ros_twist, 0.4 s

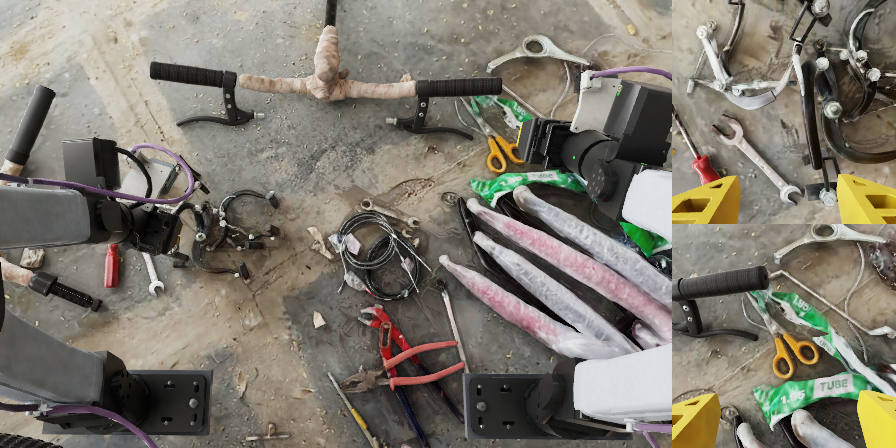R 377 -314 218, 64 4 -77, -3 -100 -7, 67. L 257 290 126, 23 -5 -97, -30 -95 -2, 46. Camera 54 5 921, 25 0 -97, 1 -100 0

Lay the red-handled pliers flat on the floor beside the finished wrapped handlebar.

right_twist: {linear: {x: 0.000, y: 0.000, z: 0.000}, angular: {x: 0.00, y: 0.00, z: 0.00}}
right_gripper: {position: 0.068}
left_twist: {linear: {x: -0.034, y: -0.275, z: 0.001}, angular: {x: -0.02, y: -0.07, z: -0.83}}
left_gripper: {position: 0.046}
